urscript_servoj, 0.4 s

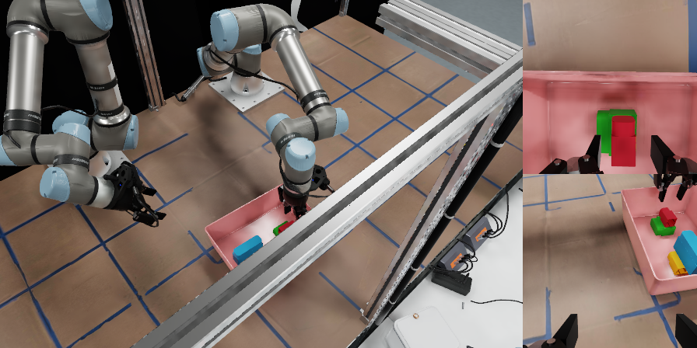R joints 54 -98 125 -98 -49 -120, 440 -311 196, 18 68 -71, 97 -25 0, 88. L joints -109 -133 -63 -74 91 -105, 680 3 105, -1 2 -100, 100 -8 -1, 49. Camera 1143 -543 1172, -48 42 -77, 65 76 1
servoj([0.9363, -1.7045, 2.1900, -1.7138, -0.8506, -2.0877]) # right
rq_move(0) # right
servoj([-1.9087, -2.3289, -1.1005, -1.2928, 1.5927, -1.8284]) # left
rq_move(112) # left

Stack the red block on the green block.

rq_move(1) # right
servoj([-1.9085, -2.2989, -1.0343, -1.3866, 1.5946, -1.8278]) # left
rq_move(1) # left
